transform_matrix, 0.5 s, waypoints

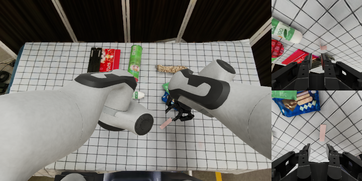R 342 -168 96, -27 33 -90, -73 -68 -3, 36. L 403 99 94, 48 41 -78, -67 74 -2, 22. Camera 166 -13 844, 35 2 -94, 5 -100 0
right matrix: 0.625 -0.732 -0.272 0.342 -0.654 -0.681 0.329 -0.168 -0.426 -0.028 -0.904 0.096; gripper: 0.036
left matrix: -0.568 -0.672 0.475 0.403 -0.533 0.741 0.409 0.099 -0.627 -0.021 -0.779 0.094; gripper: 0.022

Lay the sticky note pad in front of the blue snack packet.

right matrix: 0.610 -0.738 -0.288 0.330 -0.670 -0.675 0.309 -0.172 -0.423 0.005 -0.906 0.102
left matrix: -0.584 -0.671 0.456 0.393 -0.528 0.741 0.415 0.106 -0.616 0.002 -0.788 0.099
